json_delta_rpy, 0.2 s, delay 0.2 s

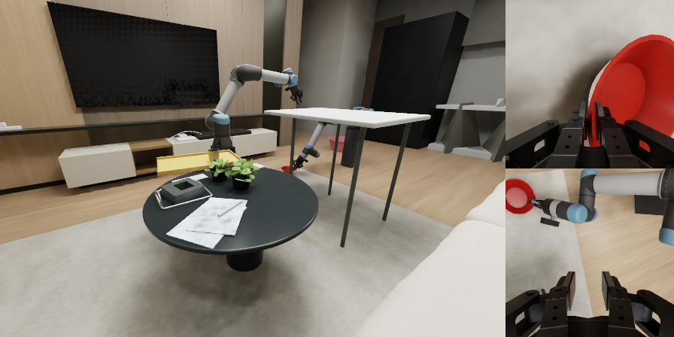R -72 -19 769, 16 45 -88, 16 87 47, 27. L -141 57 69, -24 -43 -87, -42 -76 49, 8. Camera 1373 -1480 838, -79 51 -34, 55 84 0

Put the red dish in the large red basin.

{"left": {"position": {"x": 108.5, "y": 17.5, "z": 21.3}, "rotation": {"roll": 1.4, "pitch": -0.3, "yaw": 12.0}, "grip": 0.00}}
